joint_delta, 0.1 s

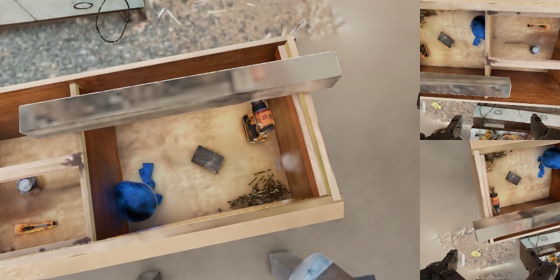R joints 43 -120 109 -92 -66 -35, 398 -378 792, 44 14 -89, 9 98 19, 88. L joints 72 -126 115 -106 -83 -21, 380 362 791, 47 -2 -88, -8 99 -7, 87. Camera 292 -15 1229, 21 -3 -98, -14 -99 0

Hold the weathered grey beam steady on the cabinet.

R485619492537561590500 L484530567442463407500
